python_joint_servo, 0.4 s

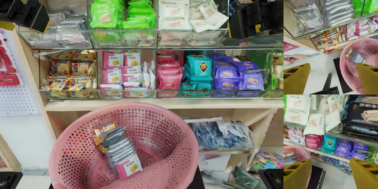R joints 51 49 63 -52 29 19, 216 -262 295, 81 23 -54, 29 -96 3, 70. L joints -46 66 87 -78 -20 -23, 209 265 308, 61 -13 -78, -27 -96 -5, 87. Camera -247 -9 416, 84 0 -55, 0 -100 -1
right.servo_j([0.889, 0.857, 1.096, -0.899, 0.508, 0.328])
right.gripper.move(0.070)
left.servo_j([-0.802, 1.147, 1.518, -1.363, -0.355, -0.406])
left.gripper.move(0.087)

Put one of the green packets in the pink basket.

right.servo_j([1.087, 1.061, 1.053, -0.591, 0.826, 0.456])
left.servo_j([-1.187, 1.497, 1.703, -1.202, -0.893, -0.832])
left.gripper.move(0.086)
